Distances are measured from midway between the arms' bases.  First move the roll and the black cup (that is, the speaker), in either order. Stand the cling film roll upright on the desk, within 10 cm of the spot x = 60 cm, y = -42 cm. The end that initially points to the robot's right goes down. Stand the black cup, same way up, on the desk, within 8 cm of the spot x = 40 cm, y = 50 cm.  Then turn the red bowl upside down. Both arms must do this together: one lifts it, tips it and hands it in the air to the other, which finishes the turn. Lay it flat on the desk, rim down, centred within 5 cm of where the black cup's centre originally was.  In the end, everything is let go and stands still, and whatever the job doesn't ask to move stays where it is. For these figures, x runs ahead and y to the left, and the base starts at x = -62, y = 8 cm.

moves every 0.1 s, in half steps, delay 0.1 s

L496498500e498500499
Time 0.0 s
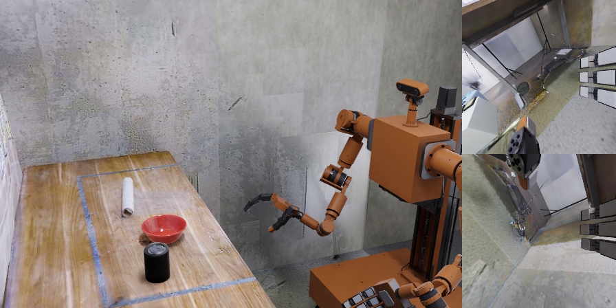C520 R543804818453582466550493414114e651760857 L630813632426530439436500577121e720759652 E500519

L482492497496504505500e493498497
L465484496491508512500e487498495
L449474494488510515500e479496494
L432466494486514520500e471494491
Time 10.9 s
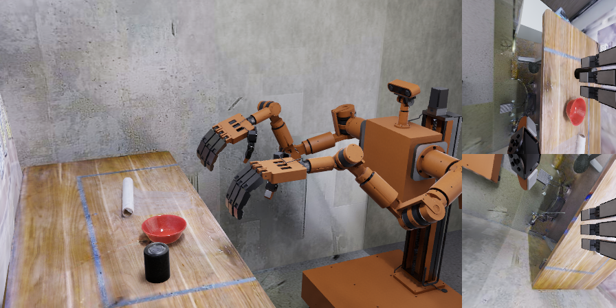C520 R500696773514592538596497472114e574713825 L525682633504599517461517410121e648691617 E500519

B519503502
B519503502
B519503502
B520503502
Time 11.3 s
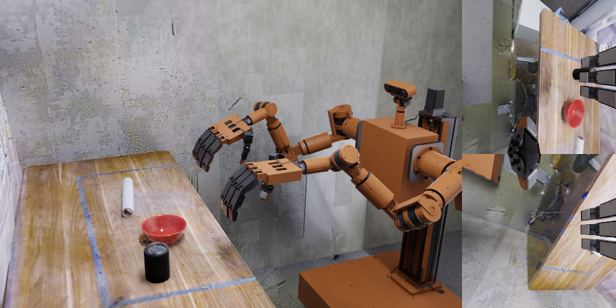C520 R496696770514592538596497472114e569713822 L521682631504599517461517410121e644691615 E500519

B520503502
B520503502
B520503502
B520503502
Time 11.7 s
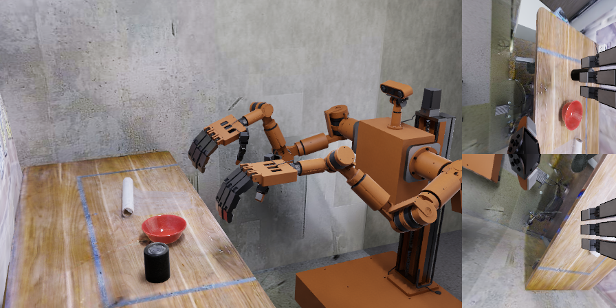C520 R491696767514592538596497472114e564713820 L517682628504599517461517409121e640691612 E500519

B520503502
B520503502
B520503502
B520503502
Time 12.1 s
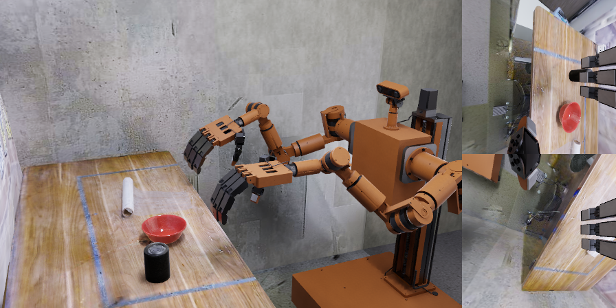C520 R487696765514592538596497473114e559713817 L512682625504599517461517409121e636691610 E500519

B520503502
B519503503
B519503502
B519503502
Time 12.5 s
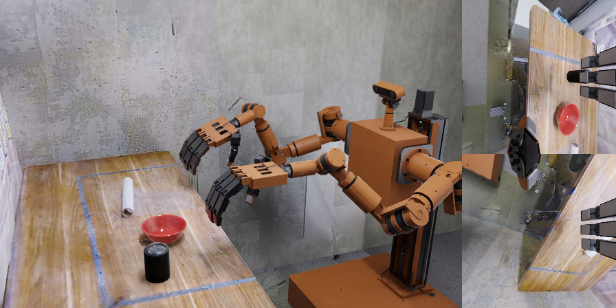C520 R482696762513592538596497473114e554713815 L508682623504599517462517409121e632691608 E500519

B520503502
B520503502
B520503502
B520503502
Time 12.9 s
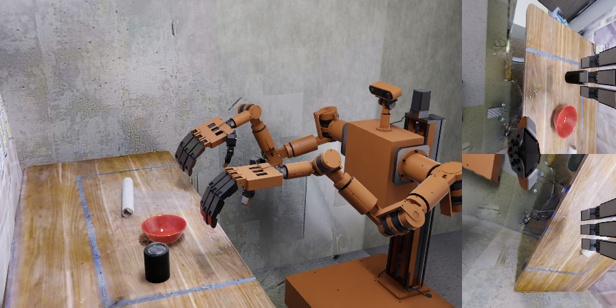C520 R478696759513592538596497473114e550713812 L504682620504599517462517409121e628691605 E500519

B520503502
B520503503
B520503503
B520502502
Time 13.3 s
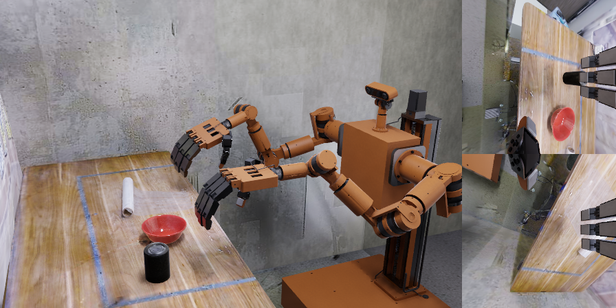C520 R473696756513592538596497474114e545713809 L500682617504599517462517409121e624691603 E500519

B520502502
B520503502
B520503502
B519503502
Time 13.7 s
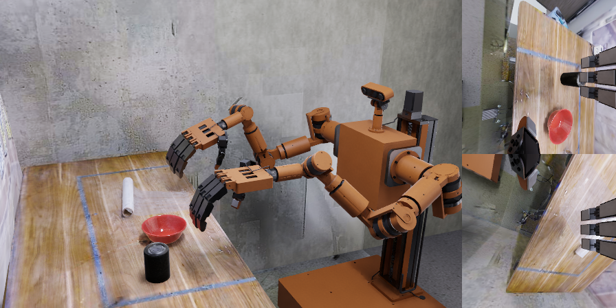C520 R468696753513592538596497474114e540713807 L496682614504599517463517409121e620691601 E500519

B519503502
B519503502
B520503502
B520503502
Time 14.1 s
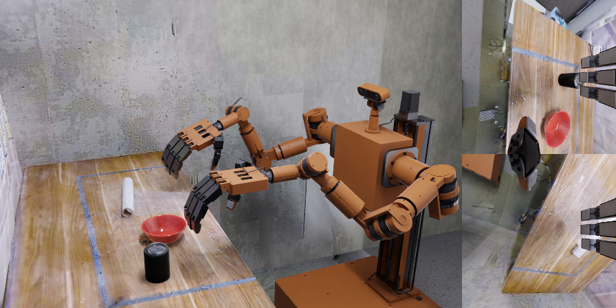C520 R464696751513592538597497474114e536713804 L492682612504599517463517409121e616691598 E500519

B520503502
B520503502
B520503502
B520503502
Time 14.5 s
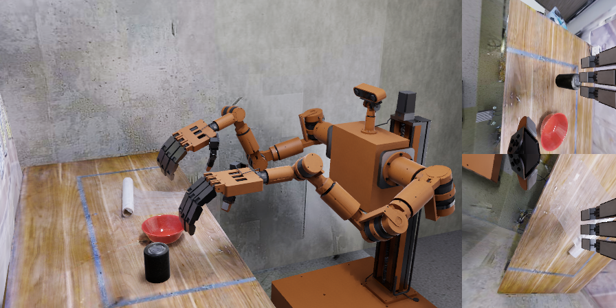C520 R459696748513592538597497475114e531713802 L488682609504599517463517409121e612691596 E500519

B520503503
B520503502
B520503502
B520503502
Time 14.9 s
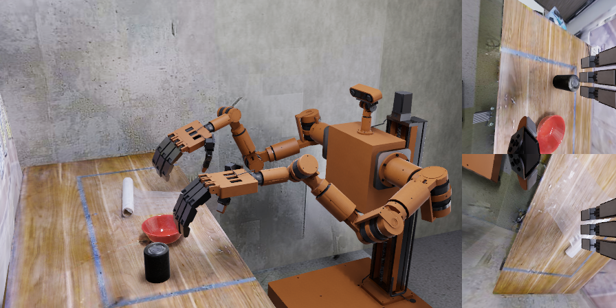C520 R455696745513592538597497475114e526713799 L484682606504599517464517408121e607691594 E500519

B520503502
B520503502
B520503503
B519503502
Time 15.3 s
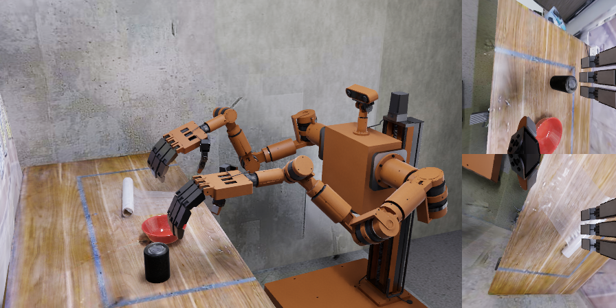C520 R450696742513592538597497475114e521713796 L480682603503599517464517408121e603691591 E500519

B519503502
B519503502
B520503502
B520502502
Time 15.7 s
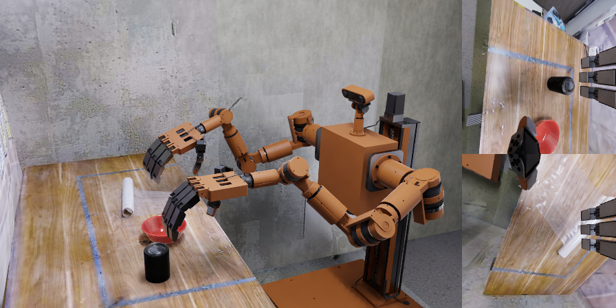C520 R446696739512592538597497476114e517713793 L476682600503599517464517408121e599691589 E500519

B520502502
B520503502
B520503503
B520503502
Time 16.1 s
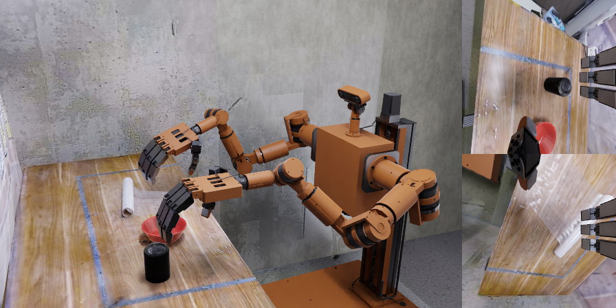C520 R441696736512592538597497476114e512713791 L472682598503599517464517408121e595691587 E500519

B520503502
B520503502
B520503502
B520503502
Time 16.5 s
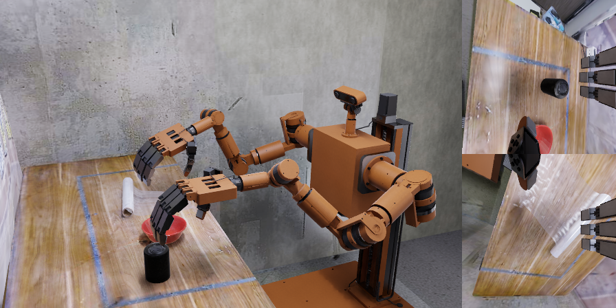C520 R437696733512592538597497476114e507713788 L467682595503599517465517408121e591691584 E500519

B520503502
B520503502
B520503503
B520503503
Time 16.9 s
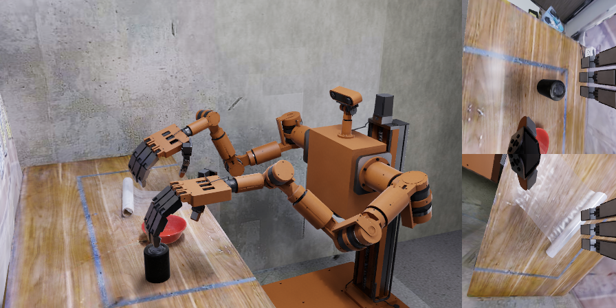C520 R432696730512592538597497476114e502713785 L463682592503599517465517408121e587691582 E500519

B519503502
B519503502
B519503502
B520503502
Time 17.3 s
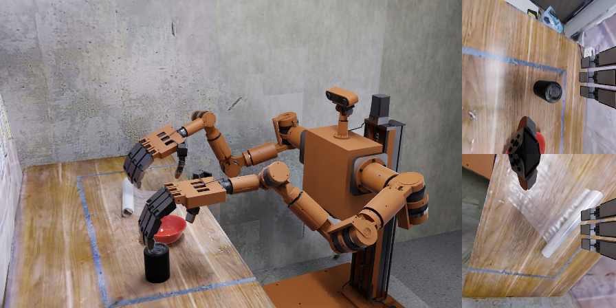C520 R428696727512592538597497477114e498713783 L460682589503599517465517408121e584691579 E500519

B515502502
B510502501
B506502501
hold
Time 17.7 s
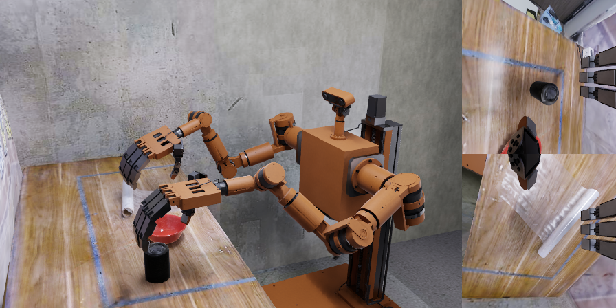C520 R425696725512592539597497477114e495713781 L457682587503599517466517408121e581691577 E500519

hold
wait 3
R490502493499498502500
R481504489
R478506486500498500493
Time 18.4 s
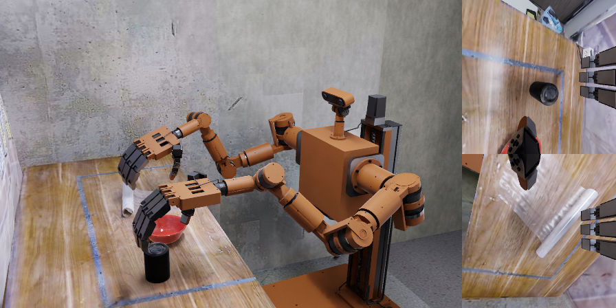C520 R423696724511592538598498478114e495713780 L457682587503599517466517408121e581691577 E500519

R476504485500498500493e506492476
R475504487e509492471
R479504484
R478504486500498500495
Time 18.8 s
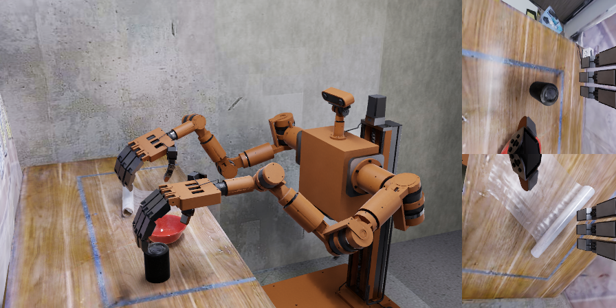C520 R417698721511592539598498479107e495711776 L457682587503599517466517408121e581691577 E500519

R478504486500498500494
R477504488
R477504488e526486442
R479504484500498500494e533482432
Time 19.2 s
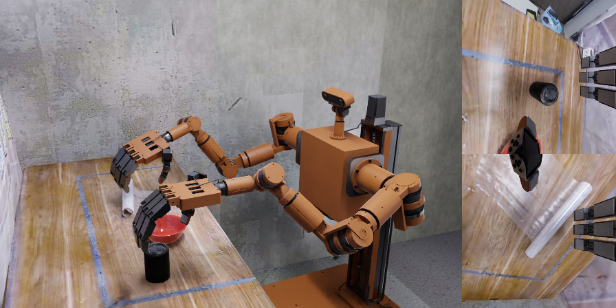C520 R412698719510591539598499480101e497709772 L457682587503599517466517408121e581691577 E500519

R480504480498498499494
R480504482
R478502486
R477502488500498500494
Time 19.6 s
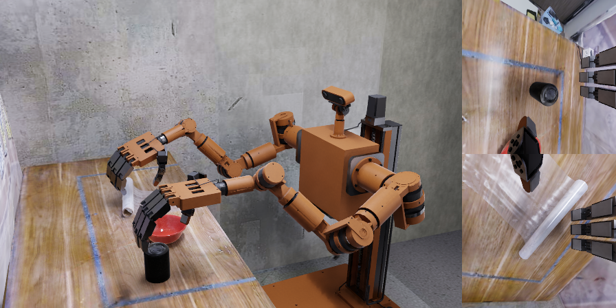C520 R407699716509592539598498480095e500705765 L457682586503598517466517407121e581690577 E500519

R478504486501498498493e495472506
R487498490
R487500494
R484502491 L499506502
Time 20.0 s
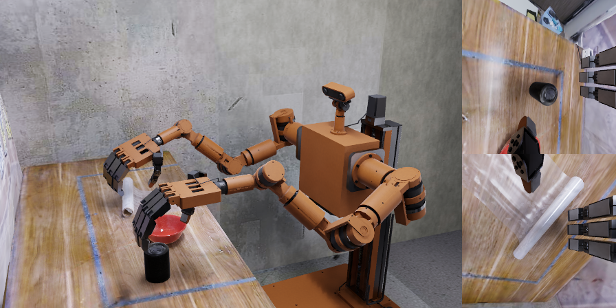C520 R404700714509592539598498481087e500701765 L457681586503598517466517407121e582688577 E500519

R485502489500498500500e500478500 L499508502
R486498492500498500494 L500504500
R488500492498498499494 L500504500
R488500492 L500504500
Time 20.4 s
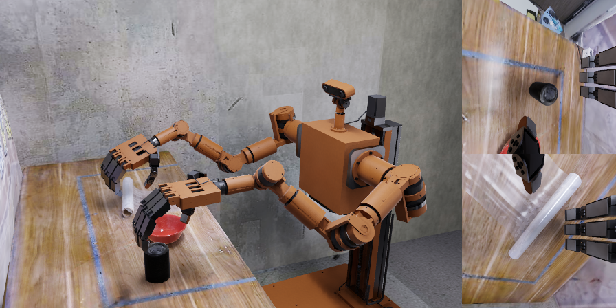C520 R401701711509592539598498483082e501699764 L457681586503598517466517407121e582687577 E500519

R490500493 L500506500
R492500494 L500506500
R491500496 L500506500
R491500496 L500506500
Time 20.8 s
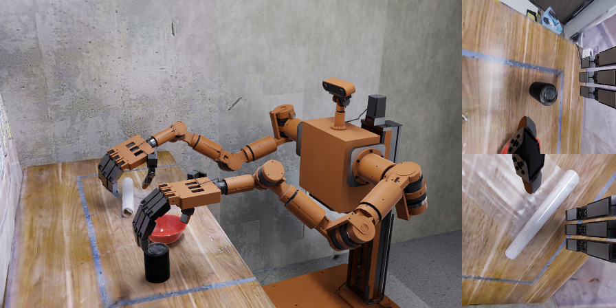C520 R399701711509592539598498483081e501696764 L457682586503598517466517408121e583686577 E500519

R494498495
R494500495
R494500495e500488500
R495498498
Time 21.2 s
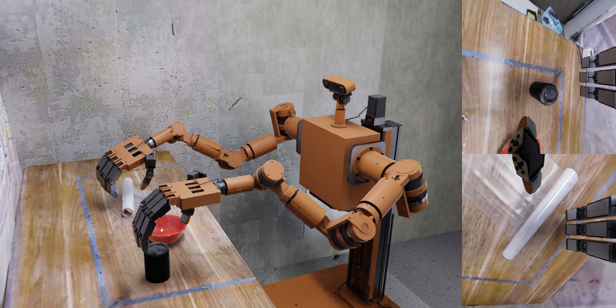C520 R398702710509592539598498483081e501694764 L457682586503598517466517407121e583686577 E500519

R495500498500498500494
R495500496501498498494
R497498497
R496498498e501492498
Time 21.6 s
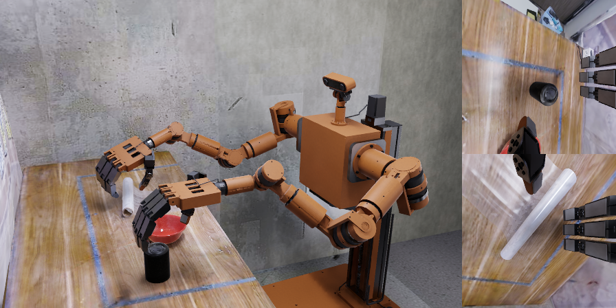C520 R397702709509592539599497484074e501692764 L457682586503598517466517407121e584685577 E500519

R495500498
R495498498
R496500498
R496498498e500492500
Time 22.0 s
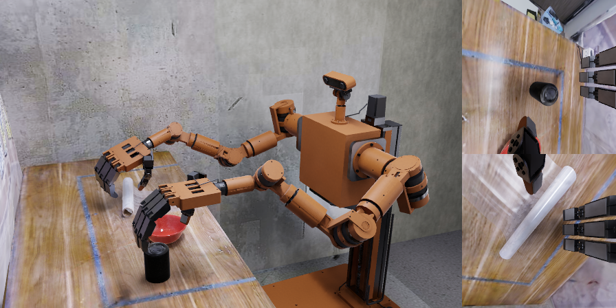C520 R396702708509592539599497484074e501690764 L457682586503598517466517407121e584684577 E500519

R495500498e500498500
R495500496
R495500496
hold
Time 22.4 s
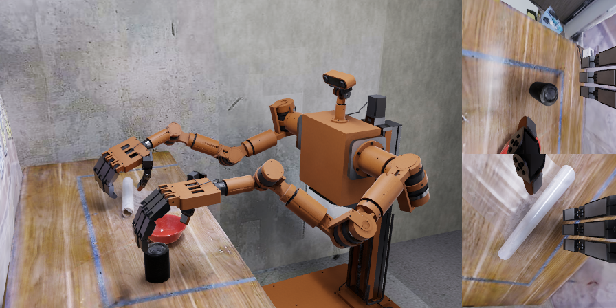C520 R395702708509592539599497484074e501689764 L457682586503598517466517407121e584684577 E500519

hold
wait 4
R501510503
R501520503
R501526503
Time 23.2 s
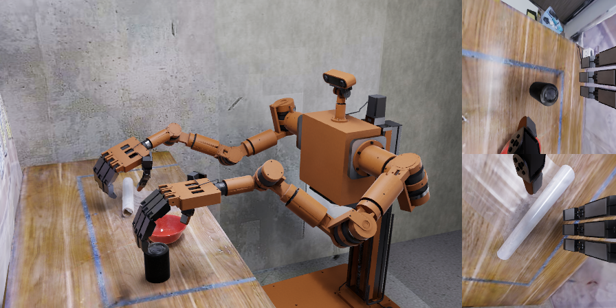C520 R395704708509592539599498484074e501690764 L457682586503598517466517407121e584684577 E500519

R501526503
R500528500
R501528498
R500526500
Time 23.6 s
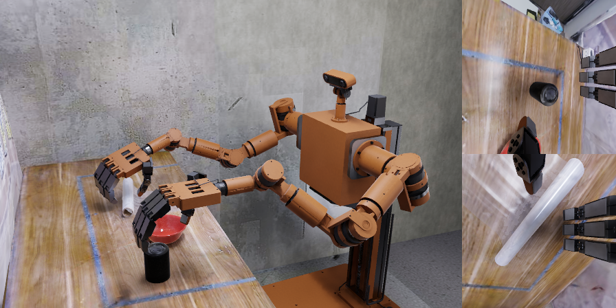C520 R395710708509592539599498484074e502693765 L457682586503598517466517407121e584684577 E500519

R500528500
R498524499
R496522498
R492518499502500501494
